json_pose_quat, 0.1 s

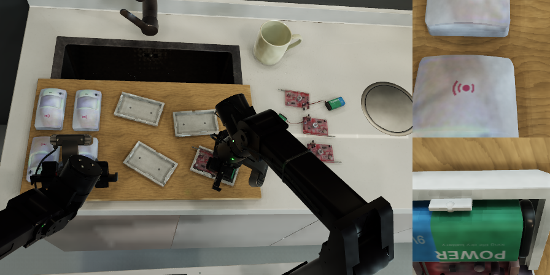R 296 -142 41, 10 24 -97, -92 39 0, 24. L 297 156 35, 71 -1 -71, -1 -100 1, 60. Camera -5 -6 862, 40 -14 -91, -5 -99 12
{"right": {"position": [0.296, -0.142, 0.041], "rotation": [0.108, -0.547, 0.827, 0.072], "gripper": 0.024}, "left": {"position": [0.297, 0.156, 0.035], "rotation": [0.005, 0.923, -0.003, 0.384], "gripper": 0.060}}

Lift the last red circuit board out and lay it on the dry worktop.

{"right": {"position": [0.296, -0.143, 0.041], "gripper": 0.000}, "left": {"gripper": 0.044}}
